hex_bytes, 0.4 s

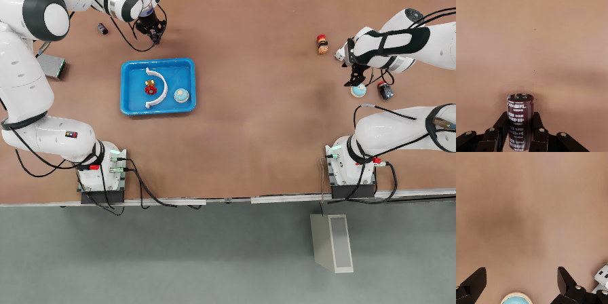R 498 1005 565, -16 99 0, 0 1 100, 87. L -345 1067 809, 0 100 2, 100 0 9, 32. Camera 1104, 0 97 23, 100 0 0

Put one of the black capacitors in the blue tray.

4D478A7BA80B7F07C70074A566C62A809805814FF9
